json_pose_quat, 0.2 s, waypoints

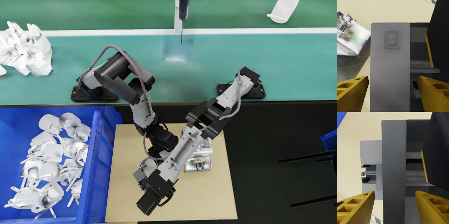R -329 61 -146, 27 21 -94, 60 -80 0, 56. L -244 11 -149, -37 -28 -89, -60 80 0, 67. Camera -447 11 691, 46 -1 -89, -2 -100 0
{"right": {"position": [-0.329, 0.061, -0.146], "rotation": [0.056, -0.935, -0.311, -0.162], "gripper": 0.056}, "left": {"position": [-0.244, 0.011, -0.149], "rotation": [0.224, 0.308, -0.921, 0.076], "gripper": 0.067}}

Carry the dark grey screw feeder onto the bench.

{"right": {"position": [-0.319, 0.062, -0.152], "rotation": [0.051, -0.934, -0.315, -0.163]}, "left": {"position": [-0.243, 0.012, -0.151], "rotation": [0.223, 0.307, -0.922, 0.071]}}
